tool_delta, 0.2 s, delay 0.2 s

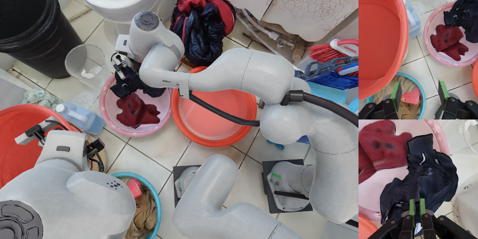R -172 780 397, -27 96 4, -60 -20 78, 10. L -256 543 24, -23 93 29, 78 0 62, 65. Camera 1069, 2 98 22, 100 -2 0

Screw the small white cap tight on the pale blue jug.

R496472557498498512490 L500500500500500500501
